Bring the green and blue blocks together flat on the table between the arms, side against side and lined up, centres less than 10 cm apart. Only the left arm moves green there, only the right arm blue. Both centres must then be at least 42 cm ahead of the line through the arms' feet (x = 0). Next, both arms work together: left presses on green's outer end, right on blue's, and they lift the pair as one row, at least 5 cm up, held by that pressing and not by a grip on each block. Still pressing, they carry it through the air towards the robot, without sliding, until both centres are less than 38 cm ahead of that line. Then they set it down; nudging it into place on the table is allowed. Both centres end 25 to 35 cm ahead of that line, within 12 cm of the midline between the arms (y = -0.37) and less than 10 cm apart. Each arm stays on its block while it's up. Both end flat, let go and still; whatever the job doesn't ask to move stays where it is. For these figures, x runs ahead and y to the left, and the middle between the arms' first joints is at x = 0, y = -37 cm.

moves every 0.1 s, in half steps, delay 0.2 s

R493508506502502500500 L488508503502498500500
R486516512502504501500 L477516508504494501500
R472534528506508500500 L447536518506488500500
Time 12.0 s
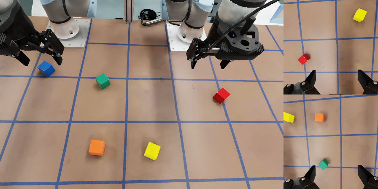C560 R431598325510599502400510500089 L549601331505600500400505500088

R458550539509512502500 L420552527511480501500
R439572559513516503500 L388574537515472502500
R422590574517520504500 L363590545519466503500
R410606585519524503500 L344602550522462505500
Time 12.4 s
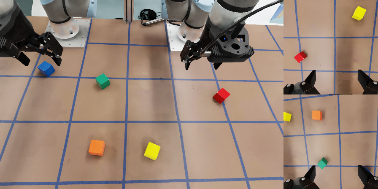C560 R427602328510599505401509504089 L542605333504600503400505494088

R402614593521526503500 L332610555522460507500
R397620598523526502500 L327612556523458509500
R396624601525526502500 L325614559523458509500
R396624603525526502500 L325614559523458511500
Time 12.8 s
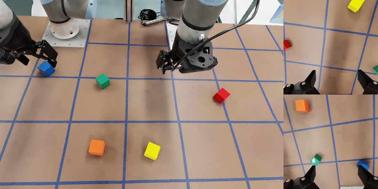C560 R416615338509599513401507514089 L523618339501599513402503479088

R396626603525526500500 L323616559523458511500
R396626603525526500500 L323616557521458511500
R396626603524528498500 L323616557522456513500
R396624603524526498500 L323616557522456513500
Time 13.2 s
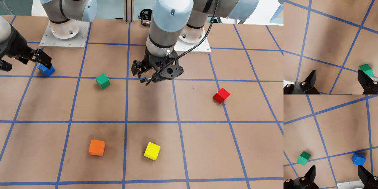C560 R404630350511597522404505526089 L502631346493597521408502462088

R398622602524526498500 L323616559520456514500
R406614594522524497500 L330610555520458514500
R413606588520522497500 L338604553518460514500
R426590575517520496500 L359592546516466513500
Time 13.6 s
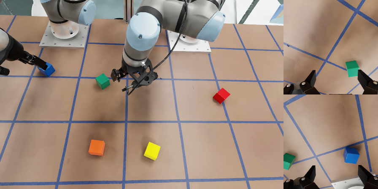C560 R391645362514594530407502537089 L481645353483595527416501446088

R436578564516516496500 L376580542513470511500
R451560550512512497500 L405562532511478510500
R462546538508510498500 L428548525508482508500
R475530525506506499500 L453532516505488505500
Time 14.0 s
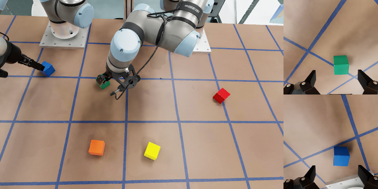C560 R382656371518592536410501544089 L464656358474592530425500434088

R486518516 L472518511503494503500
R492510508 L485510506
R495506505 L493506504
R499504502 L496504501
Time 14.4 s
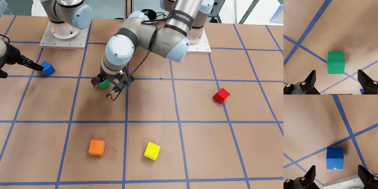C560 R379659374520591537412500547089 L459659360471591531428500431088

hold
hold
hold
hold
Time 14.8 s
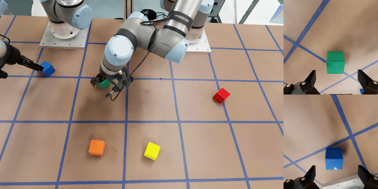C560 R379660374520590538412500547089 L459660360471591531428500431088

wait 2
R503510505500500500483 L497510503500500500483
R507522511500500500483 L494522508500500500483
R514542521500502500483 L487540514500502500483
R518558529 L483558521
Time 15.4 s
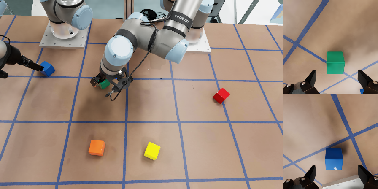C560 R379660375520590538412500547088 L458660360471591531428500431088

R520562532 L481562521500504500490
R520562532 L481562521
R517554527 L484556518
R514546523 L486548518
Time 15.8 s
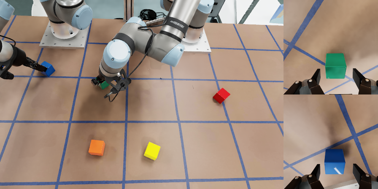C560 R381667378520590538412500547071 L456667362471591531427500432071

R513536519 L489540515
R510530516 L491532513
R507520511500502500460 L494522508500502500460
R504512507500502500460 L497514505500502500460
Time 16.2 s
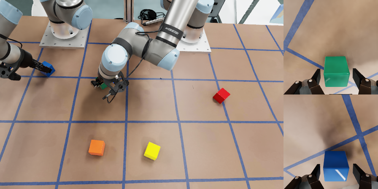C560 R383672381520590538412500547071 L454672364471591531426500432071

R503506503500502500460 L499508504500502500460
L500504502
R502502500500502500460 L500502502500500500460
R500500500500500500460 L500500502500500500460
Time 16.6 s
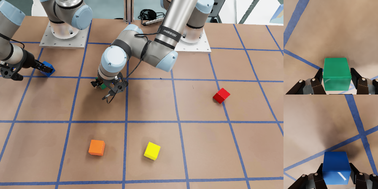C560 R384674382520591537412500548048 L454674364471591531426500433048

R500492500500500500460 L500492502500500500460
R500482500500500500460 L500482502500500500460
R500458500 L500458502
R500436498 L500434500
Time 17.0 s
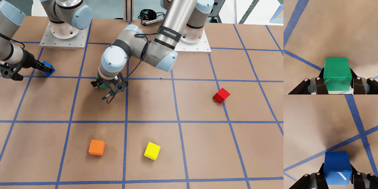C560 R384674382521590538412500548048 L454674365471591532426500433049

R499420496 L500416498
R499410496 L499406496
R500418498 L499414496
R500428498 L499424496
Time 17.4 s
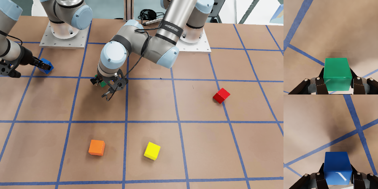C560 R384666382521590538412500548048 L454667365472590532426500433049

R500446498 L500442498
R498460499 L500458498
R498474499 L500472498
R498484499 L499482496
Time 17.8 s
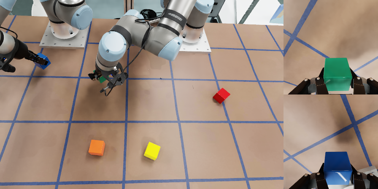C560 R384658382521590538412500548048 L454659365472590532426500433049

R498490499 L499488496
R498494499 L499490496
R500496498 L499492496
L500494498
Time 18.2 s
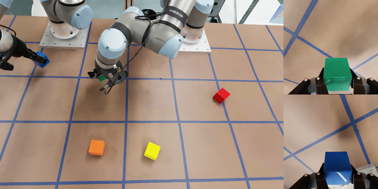C560 R384657382521590538412500548048 L454657365472590532426500433049

hold
hold
hold
hold
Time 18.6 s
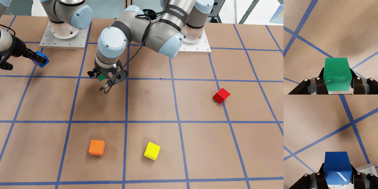C560 R384656382520591537412500548048 L454656365471591531426500433049

hold
R511502495500504500490 L505502497500496500490
R524502488500508500490 L511502493500494500490
R553502474500518500490 L525502485500486500490
R579500463500526500490 L536502480500480500490
R612500447500538500490 L554502470500470500490
R640500435500546500490 L567502462502462500490
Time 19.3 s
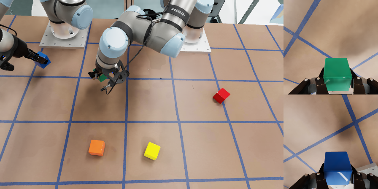C560 R388657380522591536414500552048 L456656363470591530428500430049

R659498427500552500490 L583500454502452500490
R671498419500556500490 L594500447502446500490
R677498418500558500490 L601500443500442500490
R681498417500560500490 L606500440500440500490
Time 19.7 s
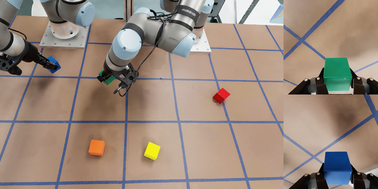C560 R404657372528591531426500567048 L464657358466591525441500419049

R681498417501560498490 L608500439500440500490
R683498416501560498490 L610502439500440500490
R683500416501560498490 L608502439500440500490
R683500416501560498490 L608502439500440500490
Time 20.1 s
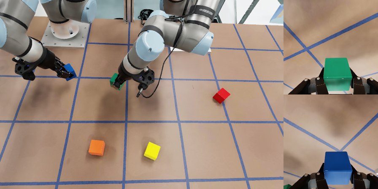C560 R426656361535591523445500583048 L477656351461591516463500407049

R683500416500560500490 L597510444500444500490
R683498416500560500490 L588516447500448500490
R679502417500558500490 L565534457500456500490
R678504420500558498490 L547550465500464500490
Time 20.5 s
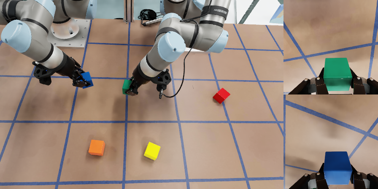C560 R447656351539591514467500594048 L489657344458591506486500401049

R658524433500548498490 L525560475500474500490
R640542444501540498490 L509566485502484500490
R610558462501528498490 L498564492502490500490
R586570474501520498490 L491558496
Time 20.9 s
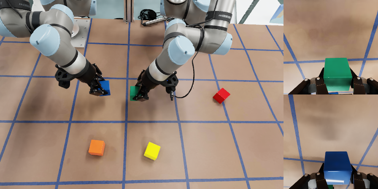C560 R468658342541591505489500599048 L494662339458591499500500400049

R562570484500512500490 L489552499
R544568493500508500490 L486546502
R530558496 L488540503
R522552498 L488534503
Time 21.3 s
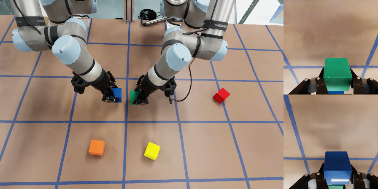C560 R478666339542591502496500600048 L494669338458591499503500400049

R516542500 L491530504
R513536501 L491526504
R507526502502500500516 L493520504500500500515
R505518503502500500516 L495516503500500500515
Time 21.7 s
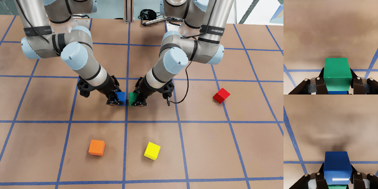C560 R480672338542591501497500600048 L492672338458591499503500400049

R500512502502500500516 L499510502500500500515
R499506502500500500516 L501508504500500500515
R486504502500500500511 L514506505500500500515
R471504501 L528506503
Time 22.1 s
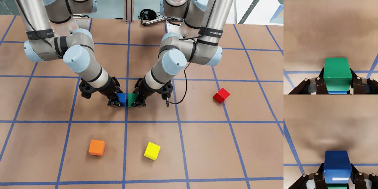C560 R481674338542591501497500600064 L492673338458591498503500400061

R452504500 L547504505
R435502498 L561502503
R434500498 L565500504
R434500500 L563502505
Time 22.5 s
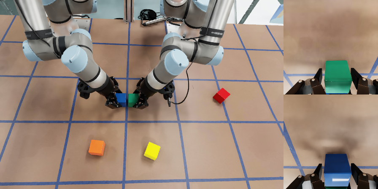C560 R477674338542591501497500600064 L496674339458591498503499400064

R449500501 L550502504
R461500502 L538502503
R475500500 L523502502
R484500502 L513500503
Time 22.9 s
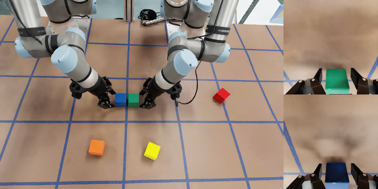C560 R470674338542591501497500600064 L503674339458591498503499400064

R492500500 L507500502
R494500501 L503500503
hold
hold
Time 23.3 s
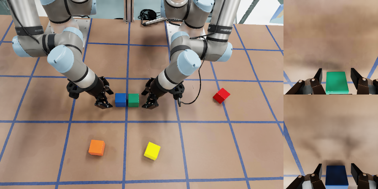C560 R469674338542591501497500600064 L504674339458591498503499400064

hold
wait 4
R502500500500500500460 L500500500500500500460
R502500500500500500460 L498500499500500500460
R504500499500500500460 L498500499500500500460
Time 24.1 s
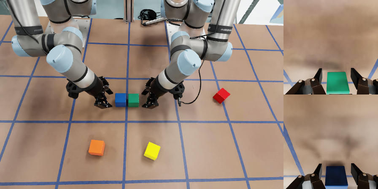C560 R468674338542591501497500600064 L505674339458591499503500400064

R506500499 L496500499
R508500500500500500460 L492500500500500500460
R510500499500500500468 L489500499500500500460
R512500499500500500476 L487500499500500500474
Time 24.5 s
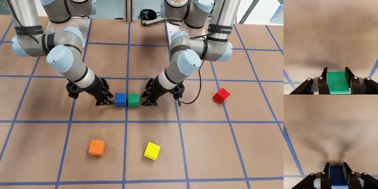C560 R468674338542591501497500600024 L504674339458591499503500400026

R512502499500500500476 L485502498500500500476
R514502498500500500491 L483502498500500500480
R514502498 L483502498500500500492
R514502498 L484502500
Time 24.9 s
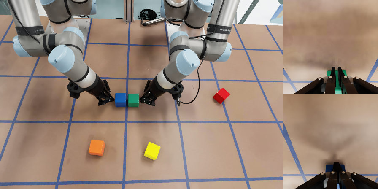C560 R470674338542591501497500600000 L503674339458591499503500400000

R514500498 L485502500
R512500499 L487502499
R510500499 L489502499
R508502500 L491502498
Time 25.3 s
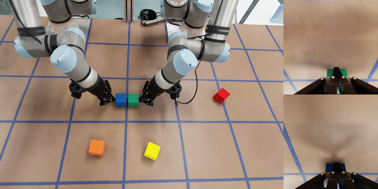C560 R471674338542591501497500600000 L501674339458591499503500400000

R506502499 L494502500
R504502499
hold
hold
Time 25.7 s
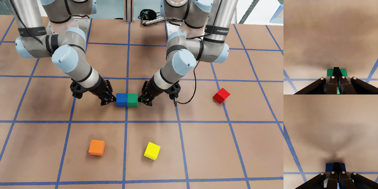C560 R472674338542591501497500600000 L500674339458591499503500400000

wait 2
R504500499 L498500499
R504496499 L498494500
R504490499 L498490500
R504472501 L498472500
R502454501 L496454501
R502430500 L498430499
R502414500 L498414499
R502406500 L498406500
